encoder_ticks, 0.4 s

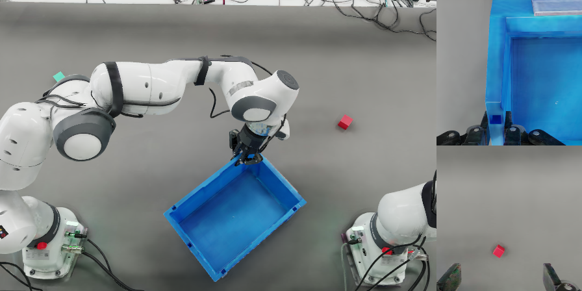R joints 0 4 -2 -89 0 91 0, 572 -534 452, -2 2 -100, -1 -100 -2, 85. L joints -47 48 -29 -74 11 93 -25, 208 -64 136, -28 33 -90, -76 -65 -1, 15. Camera -188 -18 1174, 40 1 -92, 2 -100 0
2050,2095,2026,1040,2053,3085,2053,85,1513,2590,1721,1205,2176,3106,1759,15

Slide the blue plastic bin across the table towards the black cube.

2050,2095,2026,1040,2053,3085,2053,85,1526,2567,1715,1170,2172,3124,1761,0
